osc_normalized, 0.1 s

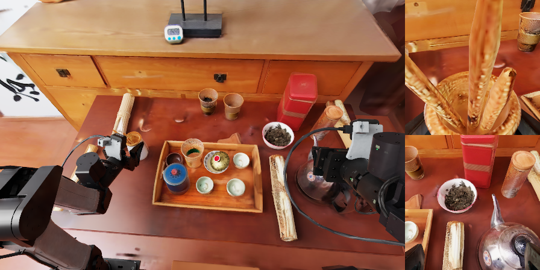R 280 -282 251, 81 0 -59, 0 -100 0, 79. L 387 287 77, 94 -29 -20, -29 -96 1, 58. Camera 13 -1 698, 56 6 -83, 6 -100 -3

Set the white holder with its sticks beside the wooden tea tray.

[0.000, 0.000, 0.000, 0.000, 0.000, 0.000, -0.63, 0.000, 0.000, -0.012, 0.000, 0.000, 0.000, -0.10]
